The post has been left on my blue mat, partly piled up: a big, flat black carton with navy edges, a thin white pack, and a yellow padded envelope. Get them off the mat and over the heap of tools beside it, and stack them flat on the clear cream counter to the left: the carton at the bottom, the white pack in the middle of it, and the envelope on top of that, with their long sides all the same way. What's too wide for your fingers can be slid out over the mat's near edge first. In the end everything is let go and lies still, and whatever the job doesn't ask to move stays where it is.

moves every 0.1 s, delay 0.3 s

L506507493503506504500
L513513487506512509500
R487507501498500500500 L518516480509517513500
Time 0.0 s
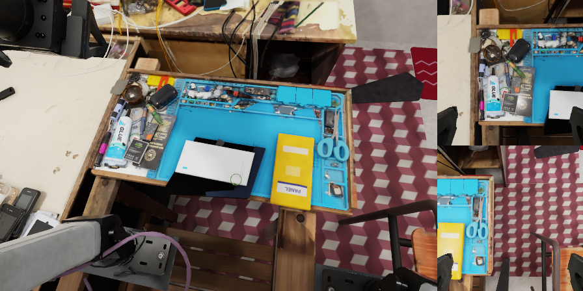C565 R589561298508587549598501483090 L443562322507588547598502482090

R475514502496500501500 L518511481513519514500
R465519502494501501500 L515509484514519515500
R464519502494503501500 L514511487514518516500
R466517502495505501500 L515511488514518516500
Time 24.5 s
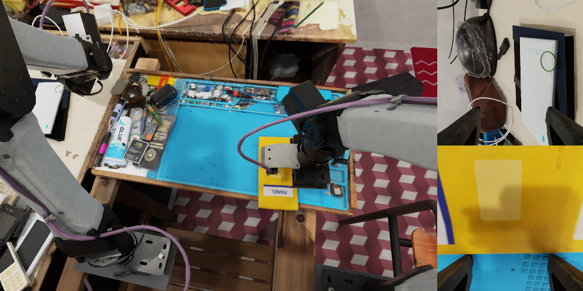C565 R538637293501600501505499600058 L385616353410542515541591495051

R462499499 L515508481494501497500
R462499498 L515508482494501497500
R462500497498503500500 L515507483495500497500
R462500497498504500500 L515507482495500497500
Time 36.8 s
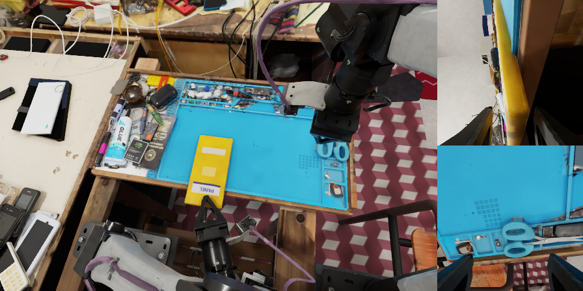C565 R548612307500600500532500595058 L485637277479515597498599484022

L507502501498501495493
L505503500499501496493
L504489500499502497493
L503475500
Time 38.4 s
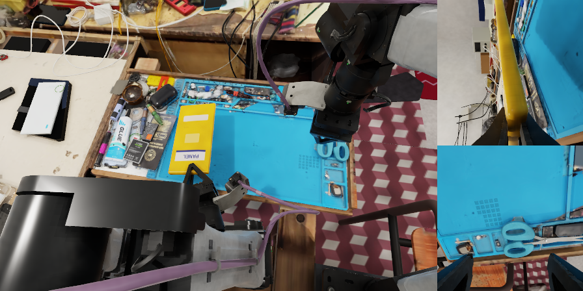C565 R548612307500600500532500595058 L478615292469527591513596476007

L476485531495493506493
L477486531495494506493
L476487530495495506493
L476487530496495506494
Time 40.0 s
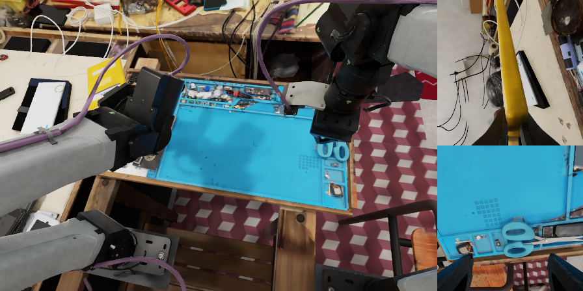C565 R548612307500600500532500595058 L435601325432536564521593469007

L472494524506510498494
L472493523507512498494
L472493522509514499494
L473492521510516500494
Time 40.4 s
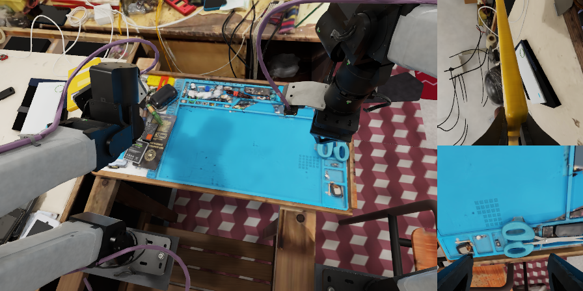C565 R548612307500600500532500595058 L421603328430538560520592466007

L474492521511517501494
L474492522511519502494
L474493521512520502494
L474491520513521503494
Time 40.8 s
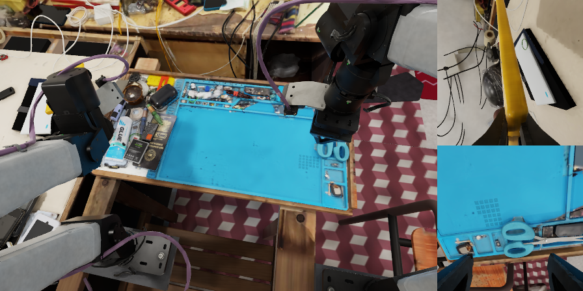C565 R548612307500600500532500595058 L407605328432539562520592465007

L475489519514522504494
L476487519514524505494
L476487517515525506494
L476486517515525507494
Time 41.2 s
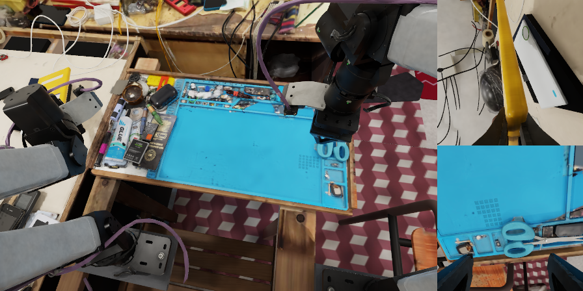C565 R548612307500600500532500595058 L393610327436538566519592465007

L476483518516526508494
L474478519517526510494
L474476518517526511494
L479479515515525510494
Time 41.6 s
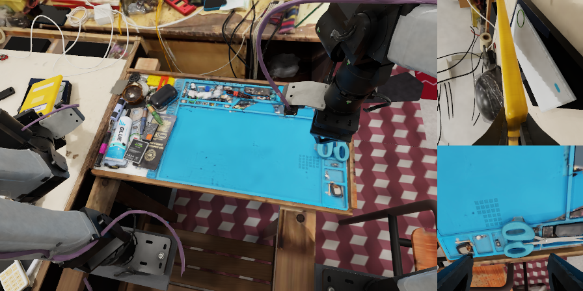C565 R548612307500600500532500595058 L380616324444537574517593466007

L488481514512523509494
L496488514510520508494
L501494513509517507494
L502499511507515505494
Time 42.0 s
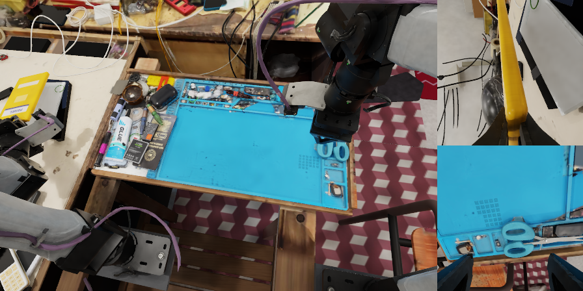C565 R548612307500600500532500595058 L367616325452528583510596473007

L503496509507512505494
L503492509507510506494
L505494509506509505494
L506497508505508504494
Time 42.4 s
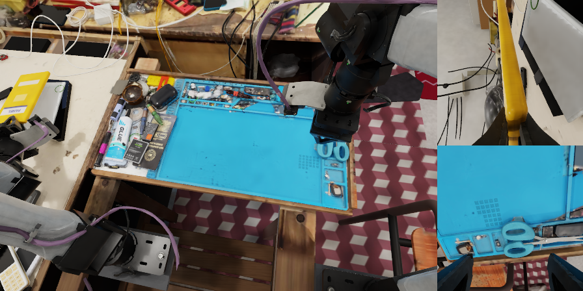C565 R548612307500600500532500595058 L365618325460525588507597476007

L505499507505508504494
L505499507505507504494
L504499507505507504494
L504495507505507504494
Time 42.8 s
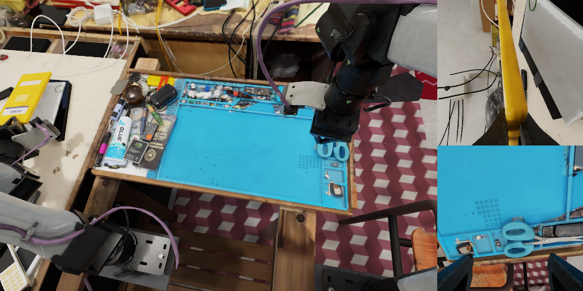C565 R548612307500600500532500595058 L365619326461523589505597477007

L504492507505507504494
L504491507505507504494
L505492507505507504494
L505493507504507504494
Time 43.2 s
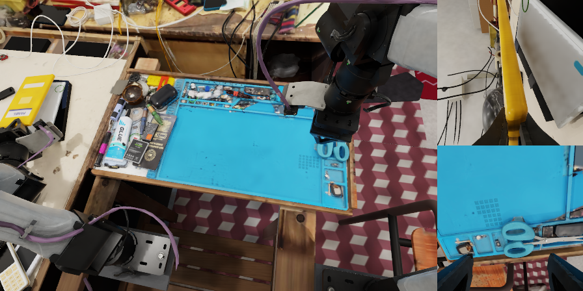C565 R548612307500600500532500595058 L365621326462523589505597477007

L505493507504507503494
L505493505504506503494
L504494504503504502494
L503497502
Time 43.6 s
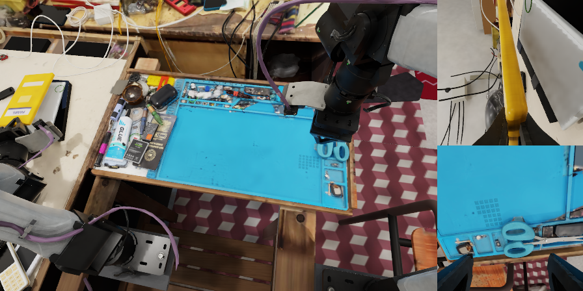C565 R548612307500600500532500595058 L365621327463521590503598479007

hold
hold
hold
hold
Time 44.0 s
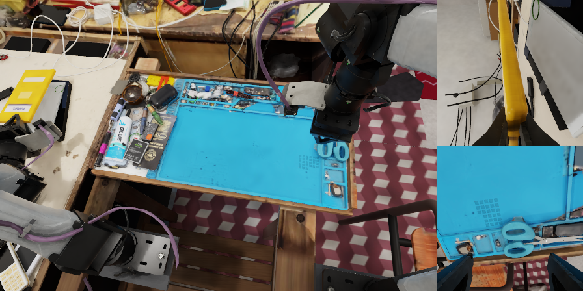C565 R548612307500600500532500595058 L366619328466517593499598481006

L500502500
L500502500
L500502500
L500502500
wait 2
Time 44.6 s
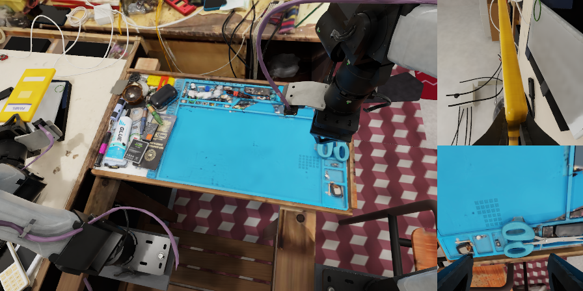C565 R548612307500600500532500595058 L366619328467517593499598482006

hold
hold
hold
hold
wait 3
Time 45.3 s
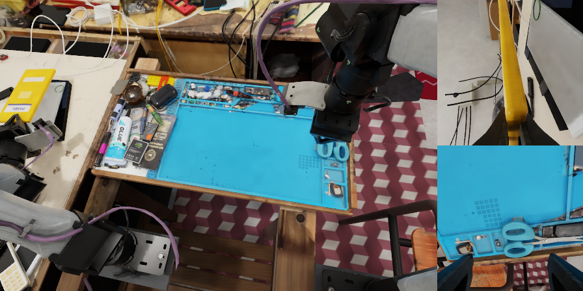C565 R548612307500600500532500595058 L366619328466517592500598482006

L501506499498499500494
L501512499496498500494
L502516499495497500494
L503519500494497501494
L504518500494498502494
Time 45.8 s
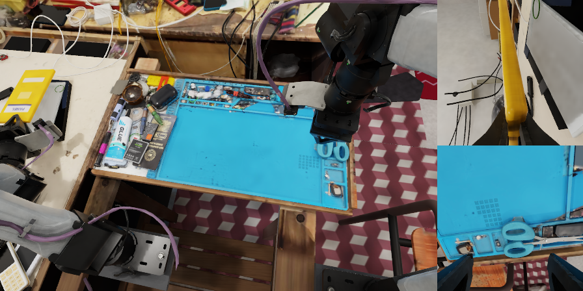C565 R548612307500600500532500595058 L365619327465518592500598481006

L504516499495498502494
L503511499497499503494
L503509500498500503494
L502503501499500501517
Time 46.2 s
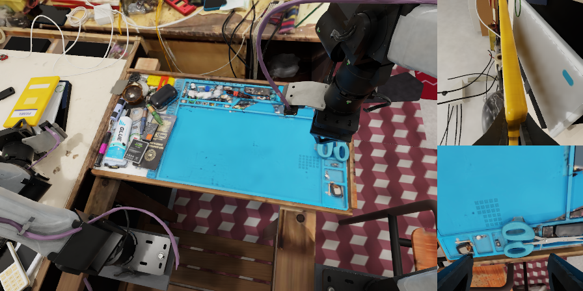C565 R548612307500600500532500595058 L365626327462523590503597476006

L502501502498500498517
L502499503497500495526
L501496504497500493514
L500491505496500493517
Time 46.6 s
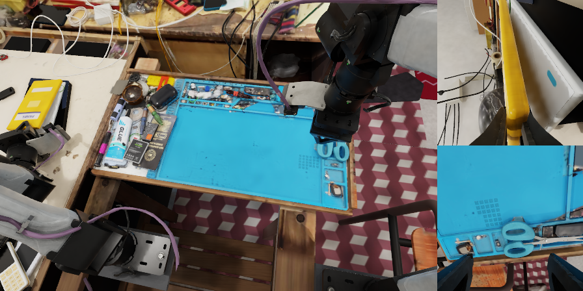C565 R548612307500600500532500595058 L365627327461523589502597476015

L499491505495500492511
L501495502490500491505
L503498500485500490500
L506501495484500492500
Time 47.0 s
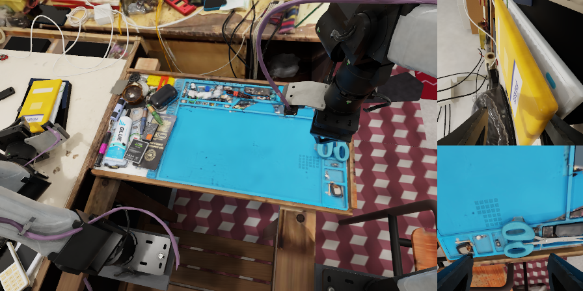C565 R548612307500600500532500595058 L365627327462529588508596472043

L509504490485501493500
L512509483488501494500
L514508479491502496500
L514503477494502498500
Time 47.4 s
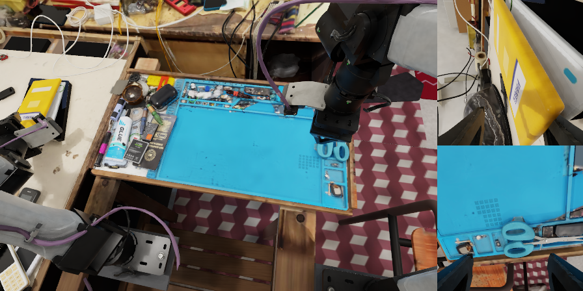C565 R548612307500600500532500595058 L365624328463540584516592463045

L514501474496502500500
L514480477500502501500
L515461479504503502500
L519445483505501503519
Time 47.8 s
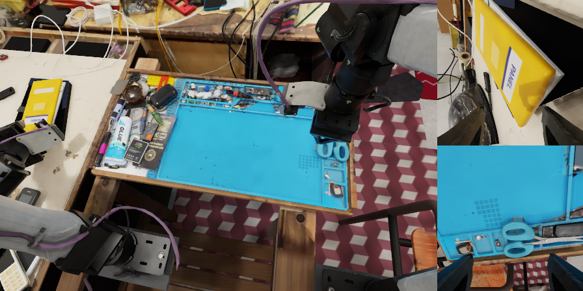C565 R548612307500600500532500595058 L367627322465549580520587456045

L524443486504498502519
L533452488501495498535
L535461486499490494525
L527483489497492491513
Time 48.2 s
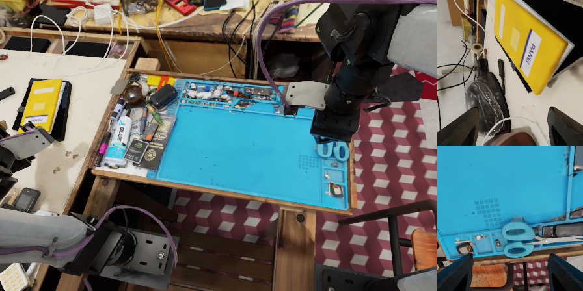C565 R548612307500600500532500595058 L369613315460543581516590460059

L517503490496494490500
L508520492494496489500
L506517495495498492500
L505510497497499496500
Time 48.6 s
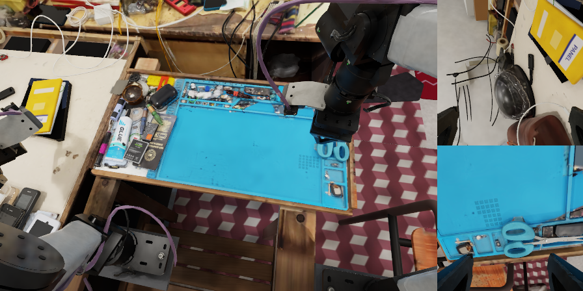C565 R548612307500600500532500595058 L376596313453538580514592465088

L504505499
L503502499
L503501500
L502500500
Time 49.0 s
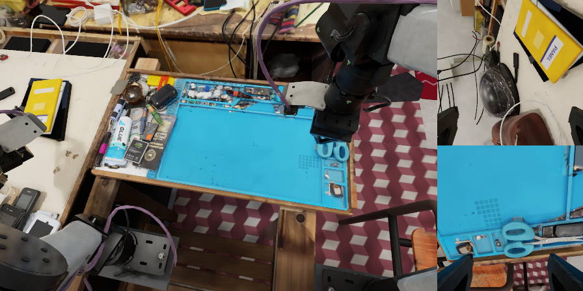C565 R548612307500600500532500595058 L377600311454544577522590461088

L502499500
hold
hold
hold
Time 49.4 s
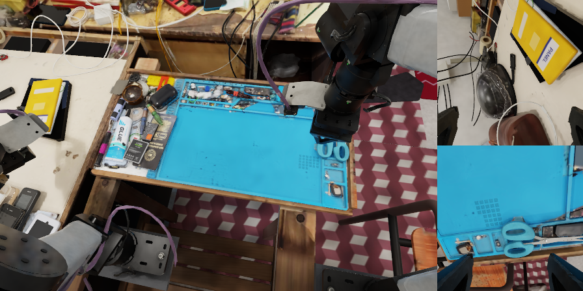C565 R548612307500600500532500595058 L378601311454546576523589461088

hold
hold
hold
hold
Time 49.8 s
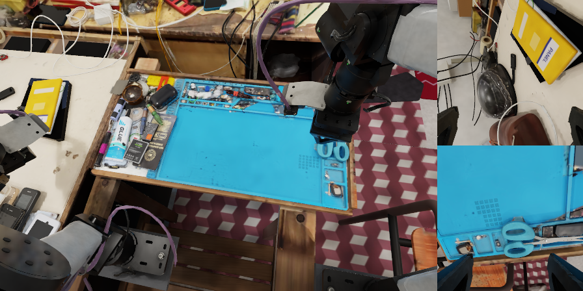C565 R548612307500600500532500595058 L378601311454545576523589461088

hold
hold
hold
hold
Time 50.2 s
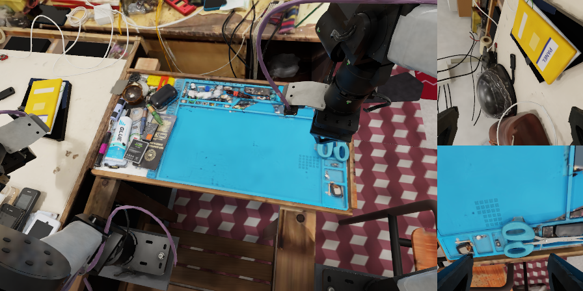C565 R548612307500600500532500595058 L378601311454546576523589461088

hold
hold
hold
hold
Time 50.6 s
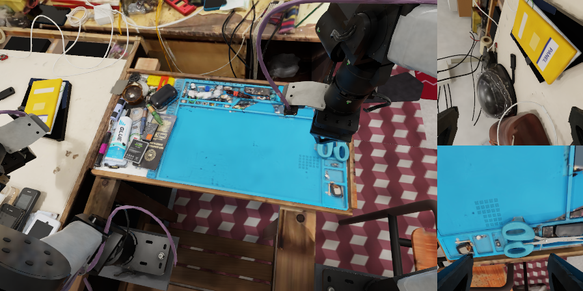C565 R548612307500600500532500595058 L378601311454545576523589461088

done
